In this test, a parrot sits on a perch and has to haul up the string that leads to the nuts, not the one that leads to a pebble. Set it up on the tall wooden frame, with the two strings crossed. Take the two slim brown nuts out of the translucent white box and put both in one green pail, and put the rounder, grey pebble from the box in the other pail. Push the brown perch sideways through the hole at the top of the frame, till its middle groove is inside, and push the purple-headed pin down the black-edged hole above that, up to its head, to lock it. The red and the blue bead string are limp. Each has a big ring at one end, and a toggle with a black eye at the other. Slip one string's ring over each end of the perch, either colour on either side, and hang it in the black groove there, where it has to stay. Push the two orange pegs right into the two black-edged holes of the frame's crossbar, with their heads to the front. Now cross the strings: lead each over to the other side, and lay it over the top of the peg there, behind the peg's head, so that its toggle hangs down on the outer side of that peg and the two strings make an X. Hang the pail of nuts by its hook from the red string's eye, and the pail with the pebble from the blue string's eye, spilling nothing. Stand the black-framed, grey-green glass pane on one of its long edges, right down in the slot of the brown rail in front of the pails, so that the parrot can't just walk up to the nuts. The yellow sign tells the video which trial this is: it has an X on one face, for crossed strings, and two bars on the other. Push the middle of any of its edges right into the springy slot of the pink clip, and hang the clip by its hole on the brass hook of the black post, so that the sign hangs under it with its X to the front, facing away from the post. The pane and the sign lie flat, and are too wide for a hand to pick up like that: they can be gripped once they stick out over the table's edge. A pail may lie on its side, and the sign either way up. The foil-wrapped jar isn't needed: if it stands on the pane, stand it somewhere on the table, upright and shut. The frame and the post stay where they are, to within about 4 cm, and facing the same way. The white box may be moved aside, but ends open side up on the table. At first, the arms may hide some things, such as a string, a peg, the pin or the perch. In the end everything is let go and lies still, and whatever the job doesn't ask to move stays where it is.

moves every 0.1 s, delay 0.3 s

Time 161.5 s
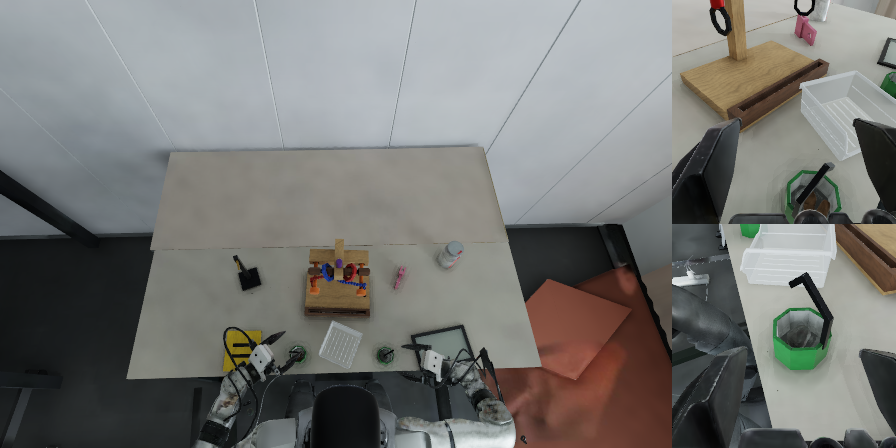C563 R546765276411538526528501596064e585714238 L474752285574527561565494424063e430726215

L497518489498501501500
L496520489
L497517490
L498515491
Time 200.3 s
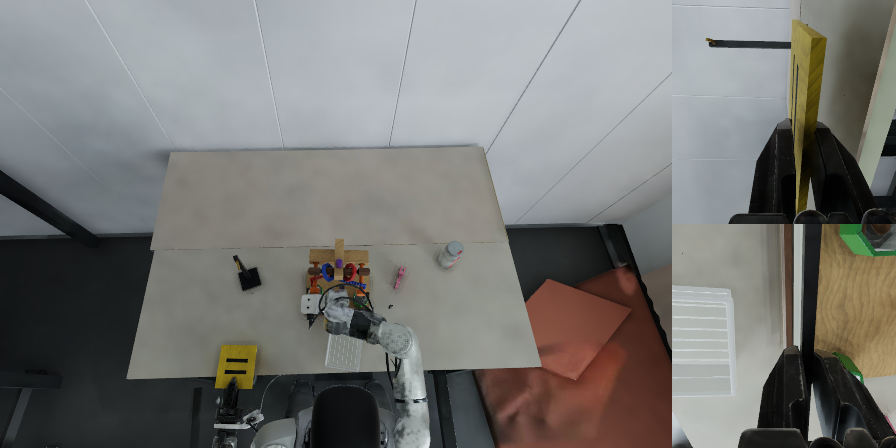C563 R504753308502599513505487599005e534698280 L433766266501503600501600497005e447730196

R499503500
R499502500
R499502499
R499503499
R499502499
R499502499499499500526
R499502499499499500526
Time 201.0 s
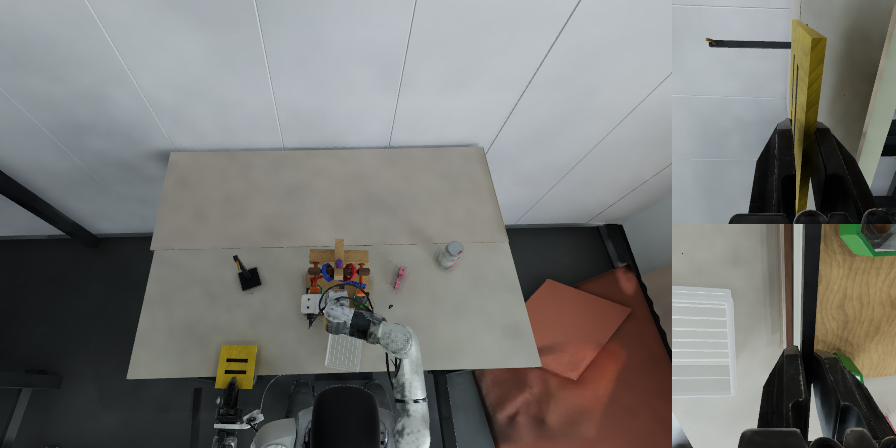C563 R504753308502599513505487599005e534698280 L433766266501503600501600497005e447730196

R500502498498500499519
R501501498
hold
hold
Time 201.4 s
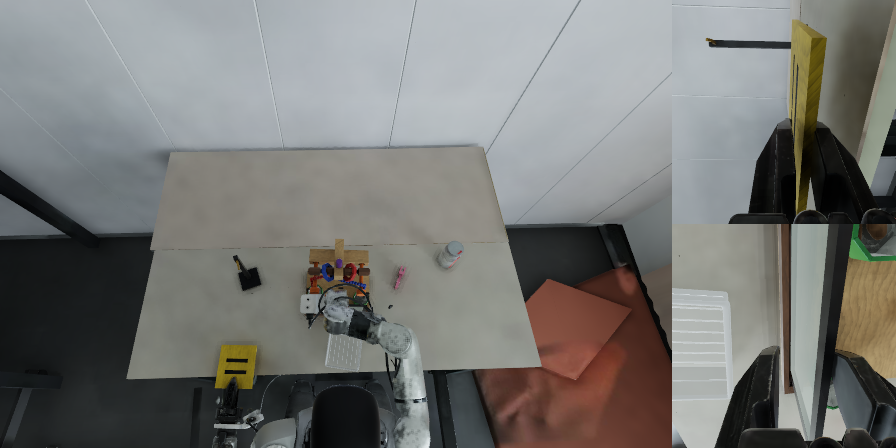C563 R503753308501599514504486599028e534698280 L433766266501503600501600497005e447730196

hold
R501495500
R500490499
R500483498
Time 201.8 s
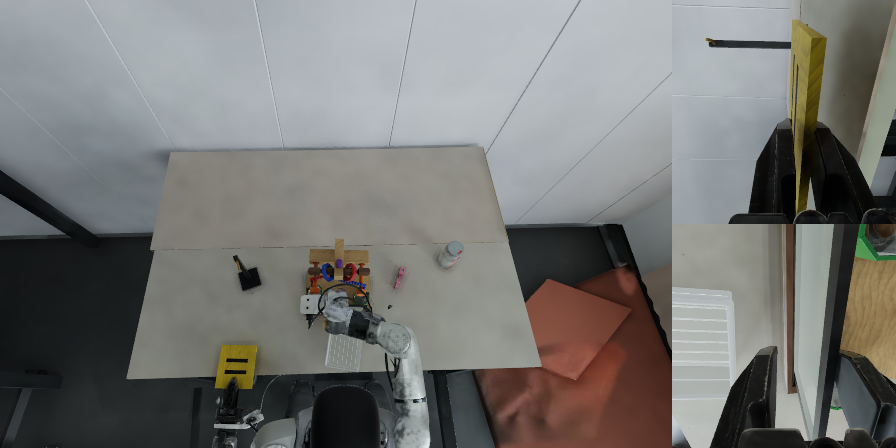C563 R503753308502599512504488599029e533698280 L433766266501503600501600497005e447730196

R499479496
R500480491
R500484486
R504488479499500502500
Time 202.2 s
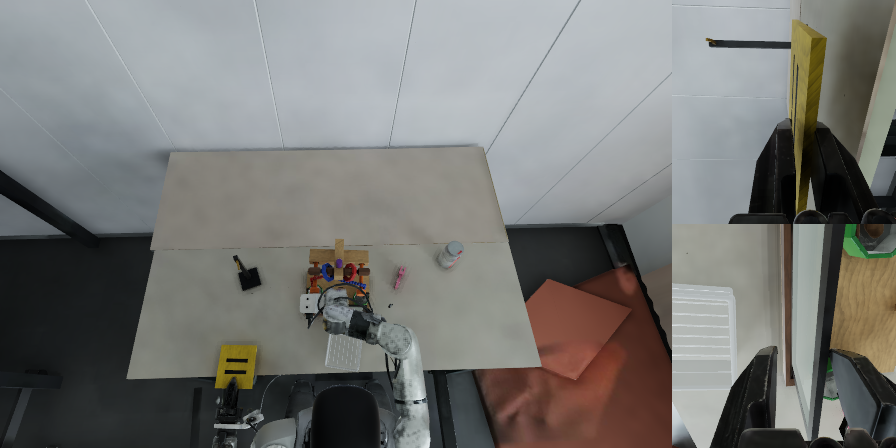C563 R503749308502599513504487599029e533696280 L433766266501503600501600497005e447730196

R506489477500499503500
R519489481501499507500
R528489485502499509500e547490492
R528490490502499510500e546488489
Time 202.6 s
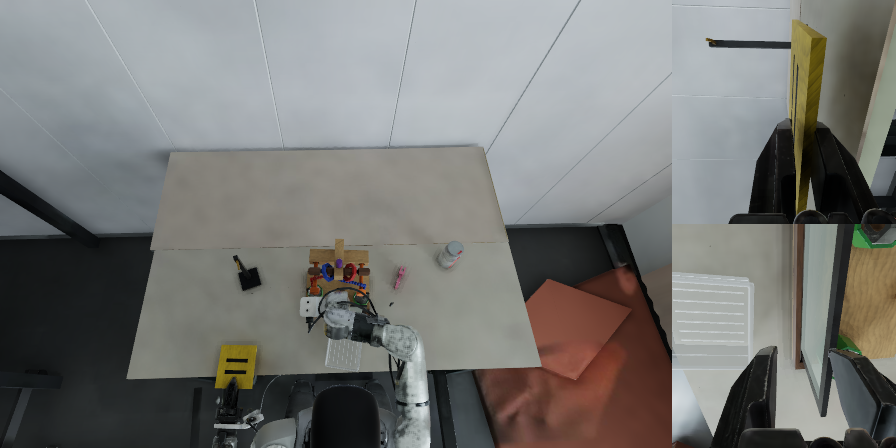C563 R505744303502599513504487599029e537692279 L433766266501503600501600497005e447730196

R526494490501499511500
R529499493501500512500
R528498496502502511500
R524501500504504513500
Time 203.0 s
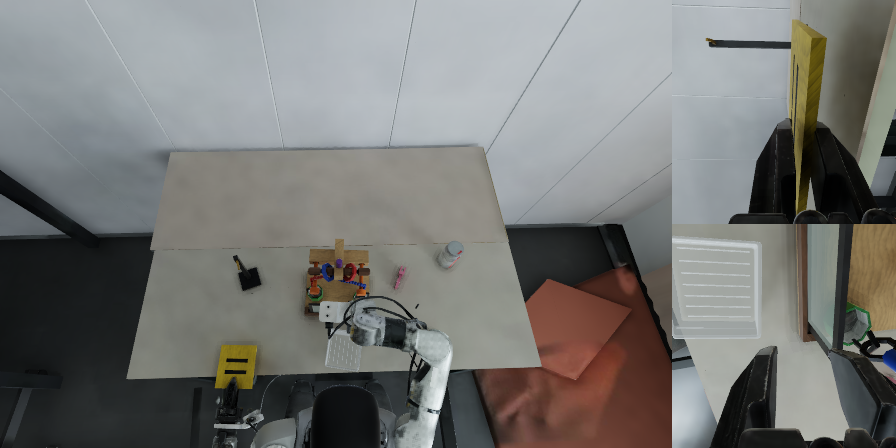C563 R515740300493598516508485598029e552689275 L433766266501503600501600497005e447730196

R524505505505508515500
R525509511506512517500
R518509513508513516500
R513510515508514515500
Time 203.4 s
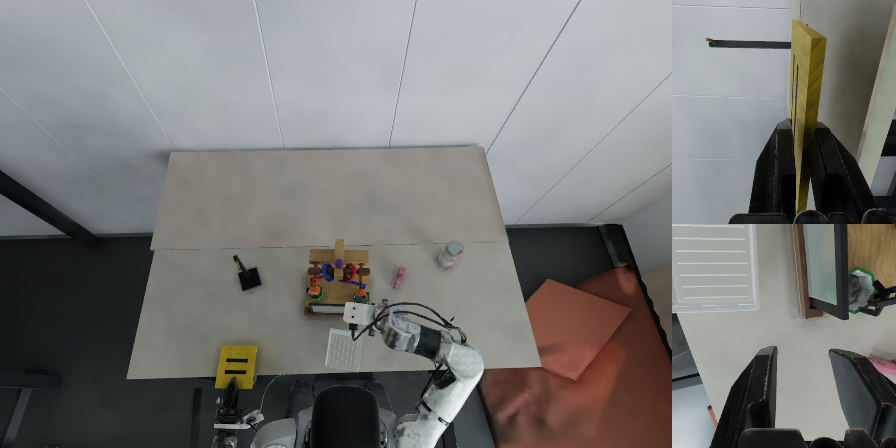C563 R528741299481596519518484597029e567691268 L433766266501503600501600497005e447730196

R510510516508516514500
R507510518507517513500
R507510518507519512500
R506509518507520512500
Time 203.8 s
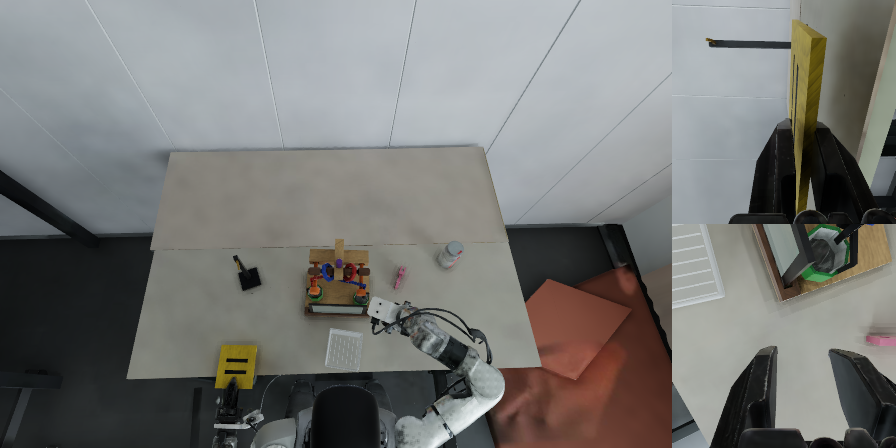C563 R537746303470590531539482590029e577697259 L433766266501503600501600497005e447730196

R505509517508520511500
R504508517508520511500
R504507517508521510500
R504506517508521510500
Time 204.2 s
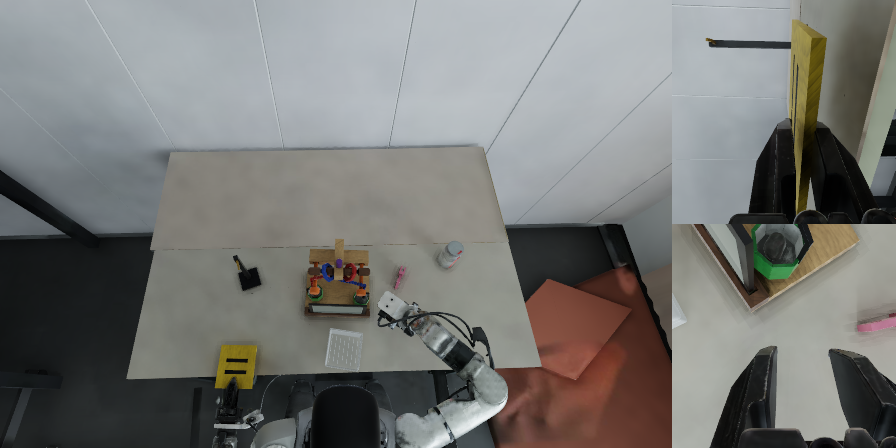C563 R540752308469584544561482577029e579701256 L433766266501503600501600497005e447730196

R502506516508521510500
R502506515508521509500
R502505514508521509500
R503504514509522509500
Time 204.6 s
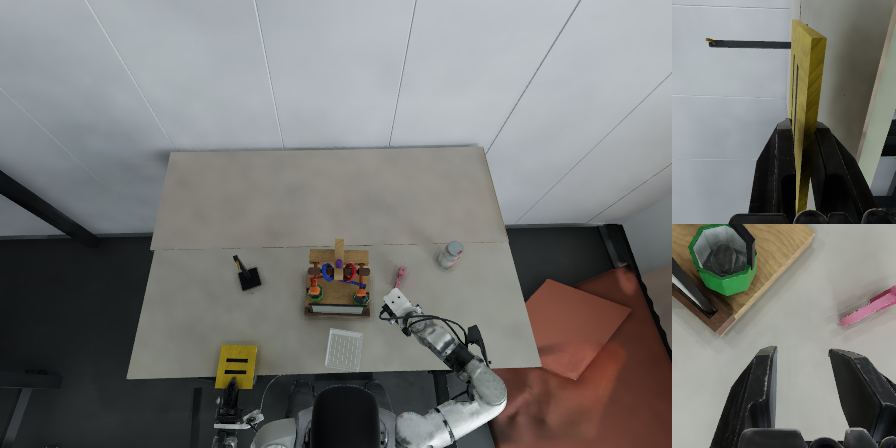C563 R543757312474577558579483558029e580706255 L433766266501503600501600497005e447730196

R503503513509522509500
R503502512510522508500
R504501512510522507500
R504500511510522507500
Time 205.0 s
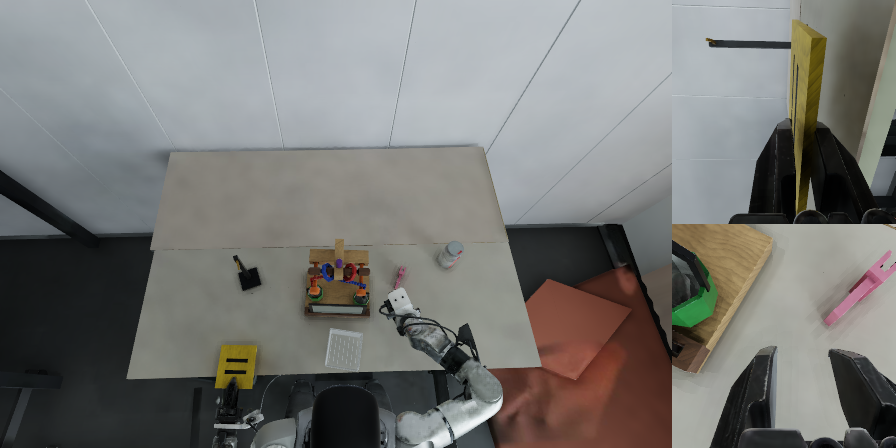C563 R544761316484570569592486535029e580711255 L433766266501503600501600497005e447730196

R504499510509520507500
R503498507507514505500
R504498506508515505500
R505498506509517505500
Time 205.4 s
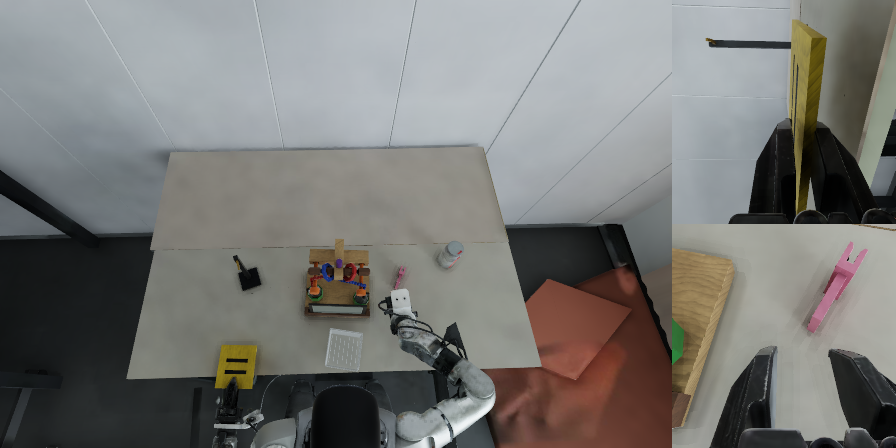C563 R546763319499563578599490509029e579717256 L433766266501503600501600497005e447730196

R505499506510520506500
R507497507511521505500
R505496505508514504500
R504495503505507502500
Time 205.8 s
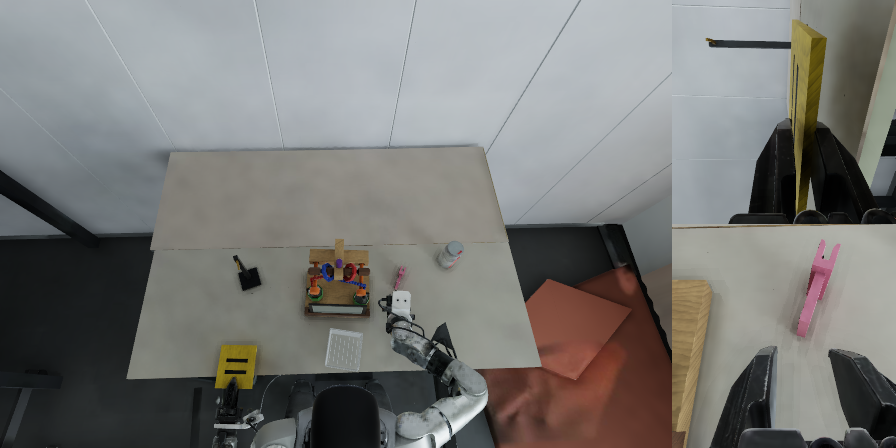C563 R547765321511557582599495490029e577723257 L433766266501503600501600497005e447730196

R502496501503502501500
R500497500
R500498500
R499498500
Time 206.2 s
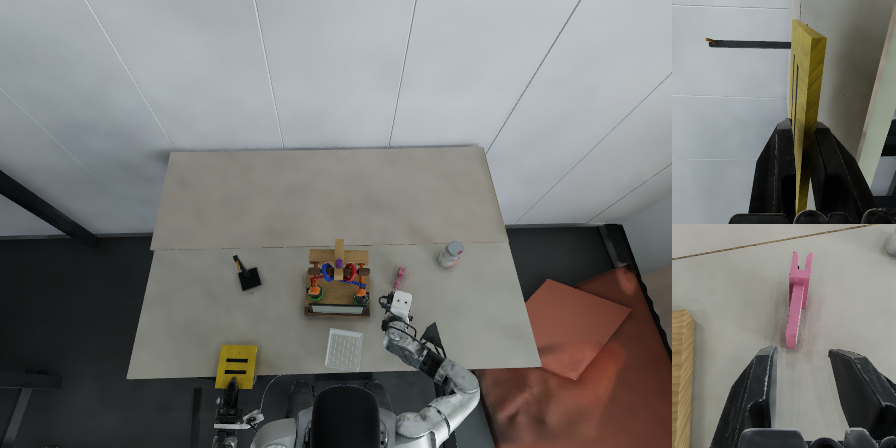C563 R548765322522551583597499475029e574727257 L433766266501503600501600497005e447730196

R499498500
R498498500
hold
hold
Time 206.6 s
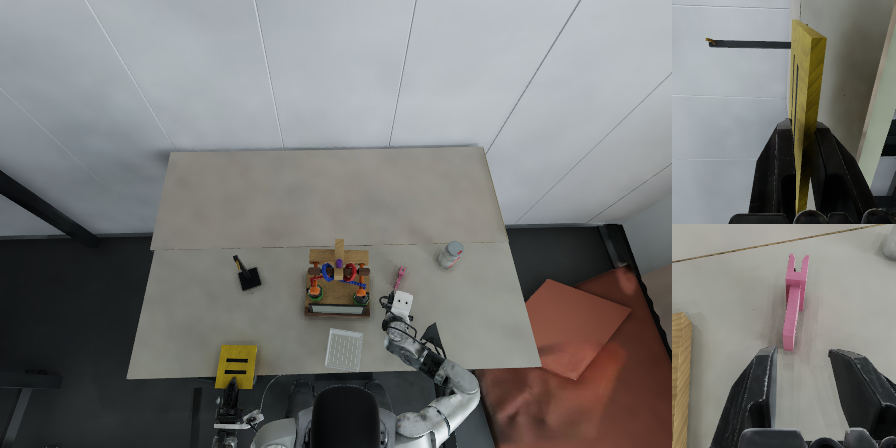C563 R549764322522550583597499474029e574727257 L433766266501503600501600497005e447730196

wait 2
R499508508500506500500
R499515514500511500500
R501515514500512499500
R508512513500509498500
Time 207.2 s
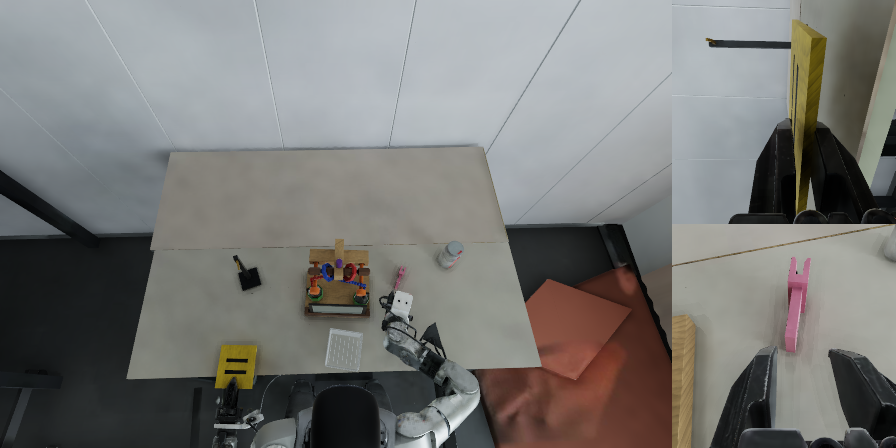C563 R548764322523550584597500474029e574728257 L433766266501503600501600497005e447730196

R507511512500506498500
R505510511500504499500
R503507508
R504505507
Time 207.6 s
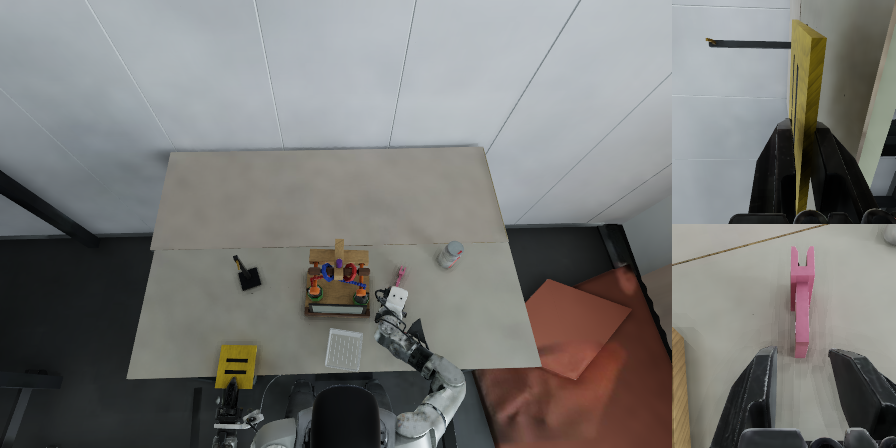C563 R548769327532550580593501463029e568732261 L433766266501503600501600497005e447730196

R503504507
R502505508
R502505508
R502505508
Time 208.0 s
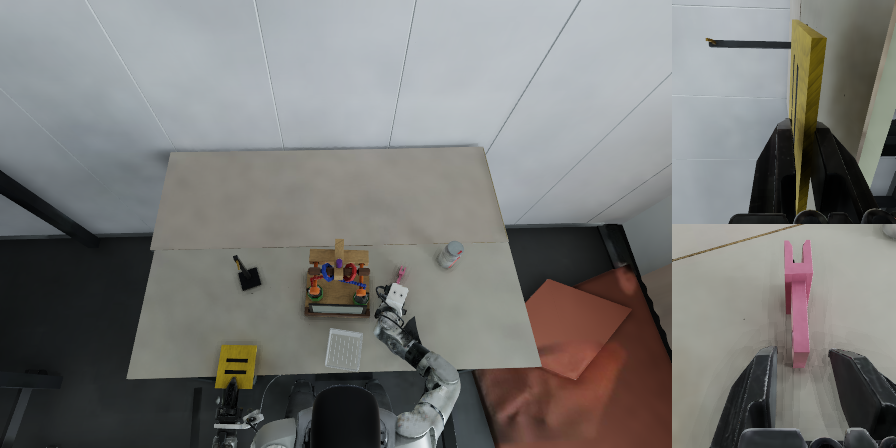C563 R549772329534550579592500460029e566734262 L433766266501503600501600497005e447730196

R502503506
R501501504
R500499502
R499499501
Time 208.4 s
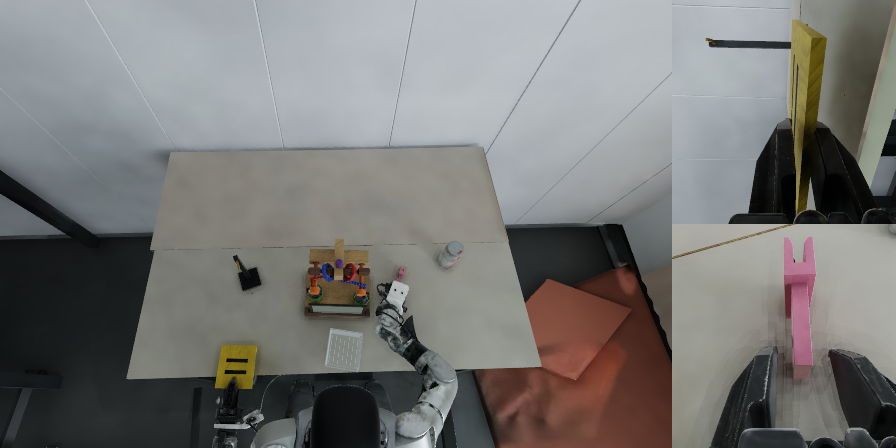C563 R550774332534551579592500460029e564734263 L433766266501503600501600497005e447730196

hold
R499499501
hold
hold
hold
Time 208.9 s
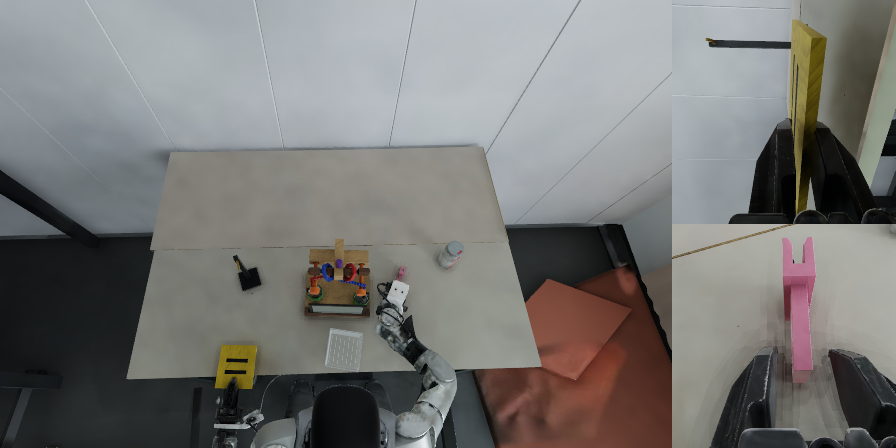C563 R550774332534550579592500460029e564734263 L433766266501503600501600497005e447730196

hold
hold
R500500501500500499471
R500500500500501500471
R500500500499501500483
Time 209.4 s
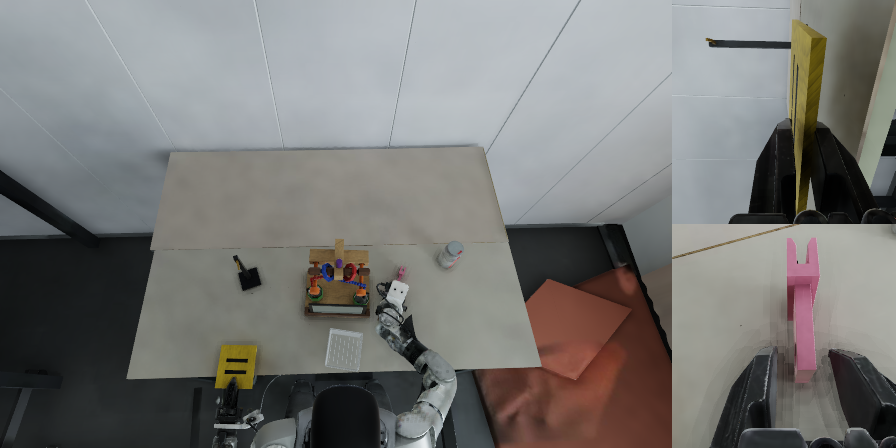C563 R550774332534550580592500461029e564734263 L433766266501503600501600497005e447730196

R499500499499500500493
R499501499499500500493
R499500500500500501493
R500491500 L508489500495506497495
